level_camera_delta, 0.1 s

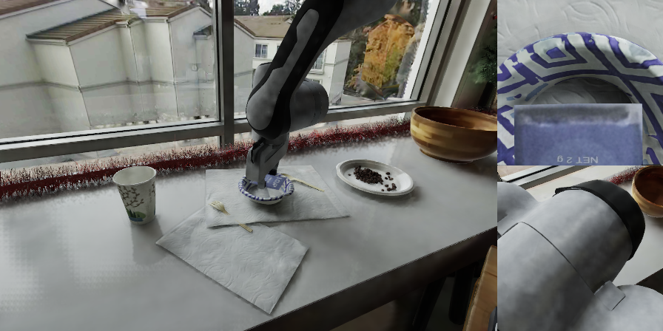R 59 344 597, 1 100 -3, 44 2 90, 64. Camera 405, 1 46 89, 100 -2 0

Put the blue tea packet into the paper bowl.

R496517505503499501496
